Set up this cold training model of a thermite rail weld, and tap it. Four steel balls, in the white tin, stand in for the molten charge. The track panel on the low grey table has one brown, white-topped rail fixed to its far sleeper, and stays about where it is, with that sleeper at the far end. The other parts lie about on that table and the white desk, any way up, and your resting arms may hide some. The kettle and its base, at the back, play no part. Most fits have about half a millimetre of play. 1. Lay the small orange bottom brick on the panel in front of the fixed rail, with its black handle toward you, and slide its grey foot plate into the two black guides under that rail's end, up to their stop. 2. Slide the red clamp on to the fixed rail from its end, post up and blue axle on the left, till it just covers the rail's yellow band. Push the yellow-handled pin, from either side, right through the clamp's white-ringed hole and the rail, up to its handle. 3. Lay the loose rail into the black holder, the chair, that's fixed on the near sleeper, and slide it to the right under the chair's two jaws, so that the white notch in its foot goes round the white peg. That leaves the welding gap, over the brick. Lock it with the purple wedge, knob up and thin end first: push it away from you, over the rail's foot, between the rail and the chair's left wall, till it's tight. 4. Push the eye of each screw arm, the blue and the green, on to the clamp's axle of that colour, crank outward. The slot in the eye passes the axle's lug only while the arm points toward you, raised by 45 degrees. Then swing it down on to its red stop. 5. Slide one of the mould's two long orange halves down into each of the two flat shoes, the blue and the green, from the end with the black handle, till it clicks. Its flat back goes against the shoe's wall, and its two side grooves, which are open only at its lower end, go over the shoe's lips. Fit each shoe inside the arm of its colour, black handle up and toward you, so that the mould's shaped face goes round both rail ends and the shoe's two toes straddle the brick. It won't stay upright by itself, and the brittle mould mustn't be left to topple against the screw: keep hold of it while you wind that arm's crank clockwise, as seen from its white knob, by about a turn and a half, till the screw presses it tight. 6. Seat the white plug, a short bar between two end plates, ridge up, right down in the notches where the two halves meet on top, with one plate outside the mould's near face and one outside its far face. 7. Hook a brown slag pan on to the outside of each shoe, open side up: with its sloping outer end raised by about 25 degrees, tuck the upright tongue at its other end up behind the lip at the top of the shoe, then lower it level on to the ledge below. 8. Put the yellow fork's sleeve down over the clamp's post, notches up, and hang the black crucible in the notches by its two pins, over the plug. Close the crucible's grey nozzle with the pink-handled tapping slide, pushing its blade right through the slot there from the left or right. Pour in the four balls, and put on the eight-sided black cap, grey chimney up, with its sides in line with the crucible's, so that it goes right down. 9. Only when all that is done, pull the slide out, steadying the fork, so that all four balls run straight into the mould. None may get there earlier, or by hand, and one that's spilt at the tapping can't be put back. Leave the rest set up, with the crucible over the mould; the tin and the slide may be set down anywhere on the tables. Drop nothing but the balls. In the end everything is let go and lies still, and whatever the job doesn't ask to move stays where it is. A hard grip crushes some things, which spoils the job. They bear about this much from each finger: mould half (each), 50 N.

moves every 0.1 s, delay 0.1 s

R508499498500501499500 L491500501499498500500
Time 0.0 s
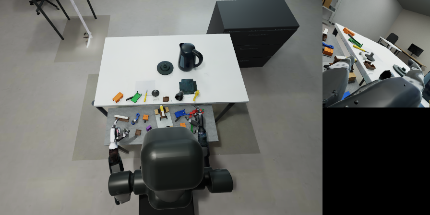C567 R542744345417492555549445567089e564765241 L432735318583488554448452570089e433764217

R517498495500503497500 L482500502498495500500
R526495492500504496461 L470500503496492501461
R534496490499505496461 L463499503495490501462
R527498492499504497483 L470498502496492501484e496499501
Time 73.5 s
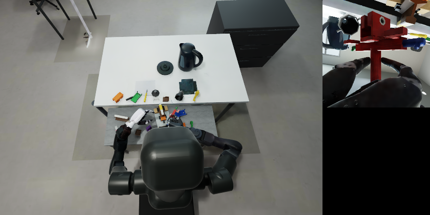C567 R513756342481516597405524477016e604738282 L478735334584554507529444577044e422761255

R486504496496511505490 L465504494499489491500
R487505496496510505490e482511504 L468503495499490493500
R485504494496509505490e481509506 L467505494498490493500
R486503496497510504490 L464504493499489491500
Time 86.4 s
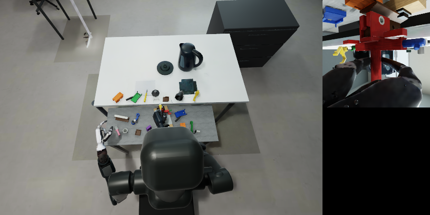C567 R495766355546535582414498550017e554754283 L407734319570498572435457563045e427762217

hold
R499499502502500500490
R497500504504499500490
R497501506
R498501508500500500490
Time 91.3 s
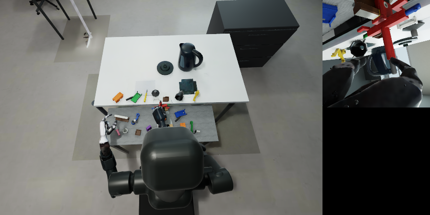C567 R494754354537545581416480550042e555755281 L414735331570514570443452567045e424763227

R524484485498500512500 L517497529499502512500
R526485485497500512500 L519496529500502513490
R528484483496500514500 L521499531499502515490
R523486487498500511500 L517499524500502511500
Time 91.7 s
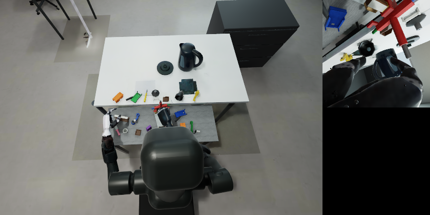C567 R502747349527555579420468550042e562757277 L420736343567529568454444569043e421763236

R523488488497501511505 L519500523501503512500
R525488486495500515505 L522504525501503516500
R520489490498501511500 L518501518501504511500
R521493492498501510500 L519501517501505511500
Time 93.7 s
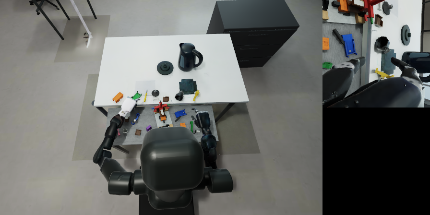C567 R545732337457560567496424565044e574763243 L449754369529576558555437555041e401744271

R533500491499504518500 L503503509507510516500e487473523
R535501491499504517500e495500483 L504504509507510515500e487470524
R535503491499504517500e494500485 L503504509507510517500
R533504492499503518500 L504504510508510516500
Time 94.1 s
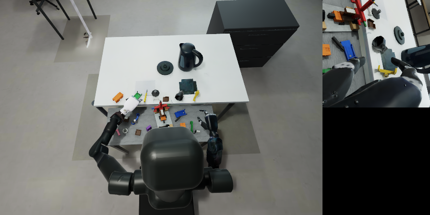C567 R557730335445548569517426565044e574763236 L452757371521576561574446540041e398736278

R530507492499501519500 L507505509507511515500
R532508494499501518500 L508506508506512515500e500474525
R533510495500501517500 L509506507506512514500e501472526
R535510495501501517500 L508506507507512516500
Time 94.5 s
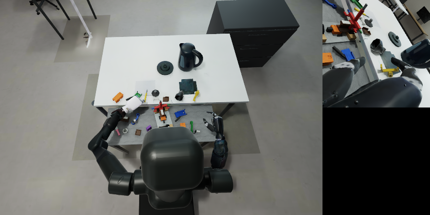C567 R567731332434532568536435567044e574763231 L455761374516575565589460524041e398729286

R536510495502502517500 L506505508507511516500
R525508497501503510500 L504501506504507509500
R521507498501503508500 L505501504502506507500e504481516
R520503497503502509500 L505504502502507508500e504479517
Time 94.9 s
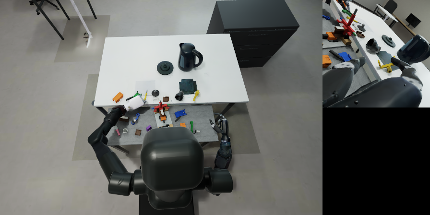C567 R578734331431519569549442565044e575762229 L456762376512572568596474512041e399723292

R522505497502503509500 L504503503503508509500
R518504497502503507500 L502499505503505506500
R514503497502502505500 L501500504503505506500
R512502498502502504500 L503502502502506506500e505485511
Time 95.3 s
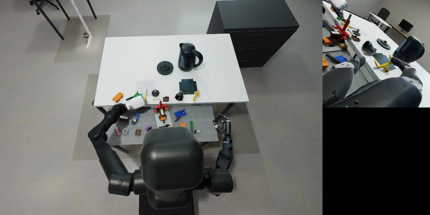C567 R584735330430508571556445562044e575762228 L457764376510572569599484502041e401717297

R511502498501502504500 L503501502502505506500e505483512
R510501498501502503500 L501500503502504506500
R509501498501502503500 L502499503502504505500
R509500498501502503500 L501499503502504504500
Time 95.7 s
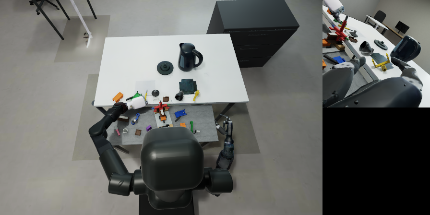C567 R588735330431504572560447560044e575762228 L458766377509572569600491496041e403713301

R506500499 L502501502502507508500
R503500499 L501502503503510513500e512480516
L502500503502507509500e509482513
L502496504502503504500
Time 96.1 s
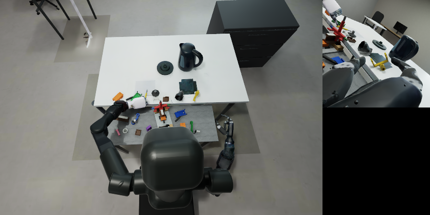C567 R589736330432503573561448559044e575762228 L458768377508572569599502486041e405710304

L501496503
hold
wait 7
L502505503500501500500
L504510506
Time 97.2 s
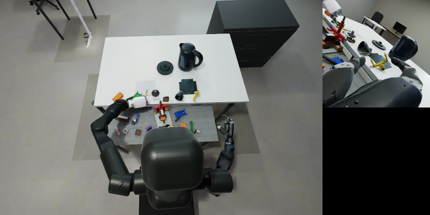C567 R590736330432502573562448559044e575762228 L458767378508571570599504485041e407708306

L504513508
L504513507
L502511506
L501510504
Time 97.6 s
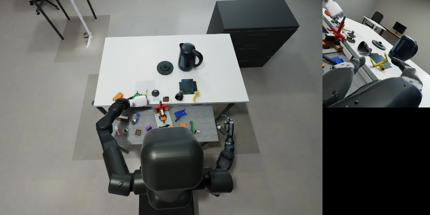C567 R590736330432502573562448559044e575762228 L460770381508570570599504484041e412710308

L500507502e508499504
L499504500500500501500e504496503
L498505498500501503463
L500503500500501501463
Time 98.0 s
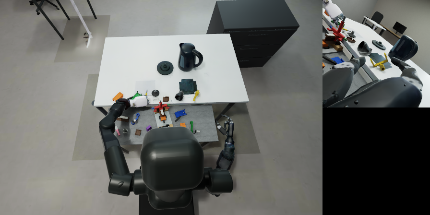C567 R590736330432502573562448559044e575762228 L460772382508571570599505484027e415711310

L500504499500501500491
L500505499500500500494
L500504499500500500494
L500503499499500500494
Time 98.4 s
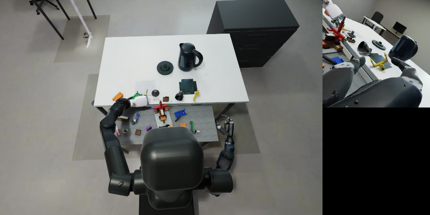C567 R590736330432502573562448559044e575762228 L460772382508570571599505484012e416711310

L500503498
L500503498
L499497499
L499491500
L498486500
